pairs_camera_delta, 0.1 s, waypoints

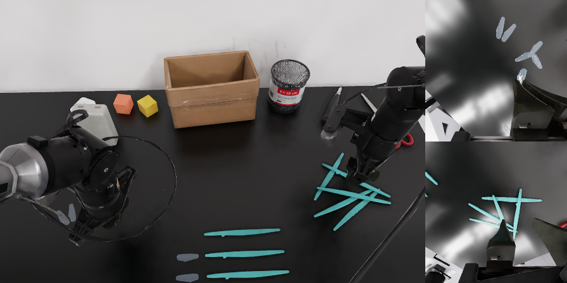R 286 53 635, -1 60 80, 54 -68 51, 55. L -182 138 581, -11 55 83, 48 -70 53, 8. Camera 593, -1 -61 -79

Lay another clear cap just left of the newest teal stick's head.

R: position x=+10 y=-6 z=-1 rotation rx=-0.1 ry=+1.2 rz=+0.5 grip=+1 | L: position x=+0 y=-2 z=-3 rotation rx=+0.1 ry=+0.1 rz=-0.4 grip=-8
